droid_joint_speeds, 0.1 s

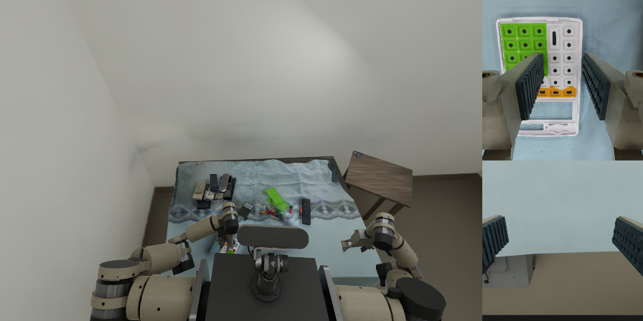R joints 157 -62 53 117 72 -133 -114, 290 -447 118, 0 -1 -100, 2 -100 1, 76. L joints -131 -110 154 -85 -29 121 125, 302 151 28, -17 7 -98, 38 92 0, 31. Camera -123 67 1183, 66 2 -75, 5 -100 2

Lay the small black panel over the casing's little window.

[0.00, 0.00, 0.00, 0.00, 0.00, 0.00, 0.00, 0.00, -0.06, -0.05, -0.05, -0.09, -0.06, 0.15, -0.06, 0.59]
